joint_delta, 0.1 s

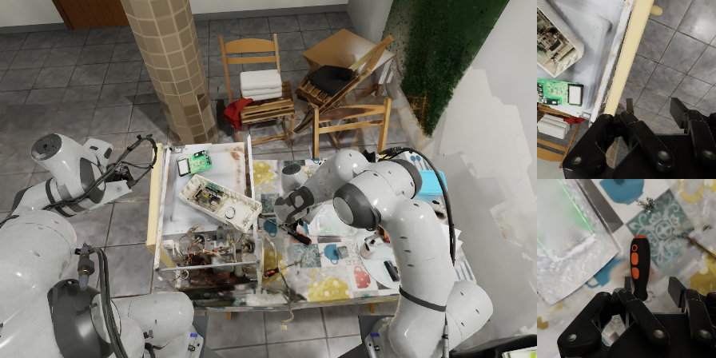R joints 28 46 3 -112 -3 144 -23, 446 -77 86, -22 -12 -97, -81 58 11, 54. L joints 11 -30 15 -152 0 139 -3, 407 520 477, 30 0 -95, -42 90 -14, 54. Camera -137 34 1319, 56 1 -83, 0 -100 -1

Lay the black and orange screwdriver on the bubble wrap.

R497515498522494496489499 L481451531500497460591517
